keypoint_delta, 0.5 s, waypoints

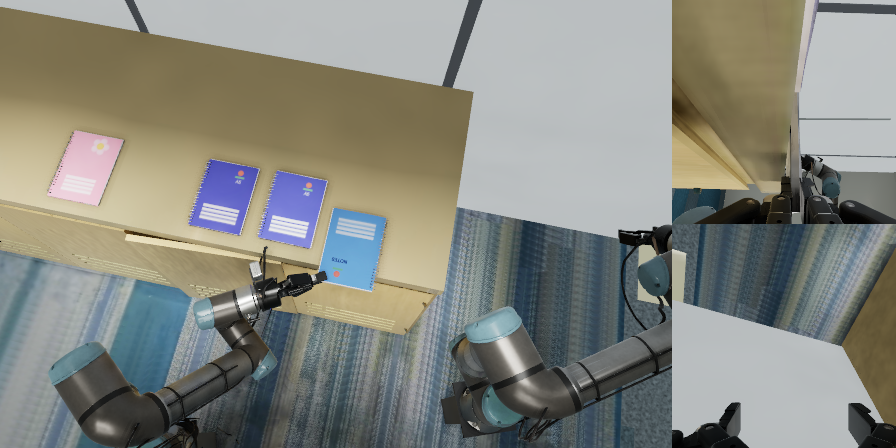R 783 1349 475, -7 88 47, -99 -2 -10, 88. L -36 1346 352, 95 0 31, 0 -100 0, 10. Camera 1753, 0 94 35, 100 0 0

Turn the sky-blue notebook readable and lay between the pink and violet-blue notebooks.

R500500500505499501497500500 L499459500501509500501489500
